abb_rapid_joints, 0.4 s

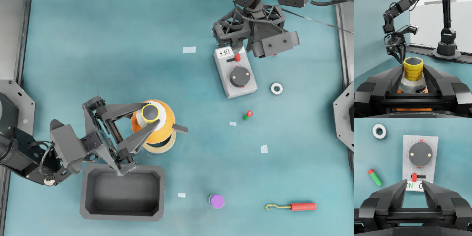R joints -30 15 11 9 69 -143, 159 -136 95, -25 -7 -97, -31 95 1, 27. L joints -31 4 53 -63 -80 30, -28 80 210, 49 -87 7, -87 -49 -3, 31. Camera -151 35 781, 20 -2 -98, 0 -100 2
T_ROB_R: MoveAbsJ [-30.3,14.6,11.4,9.2,69.1,-142.6], vmax, fine, tool0;
T_ROB_R: g_MoveTo 26.7;
T_ROB_L: MoveAbsJ [-30.7,4.5,53.1,-62.6,-79.8,30.4], vmax, fine, tool0;
T_ROB_L: g_MoveTo 31.2;

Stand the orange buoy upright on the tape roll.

T_ROB_R: g_MoveTo 25.8;
T_ROB_L: MoveAbsJ [-31.0,6.5,53.3,-62.1,-81.3,27.9], vmax, fine, tool0;
T_ROB_L: g_MoveTo 0.0;
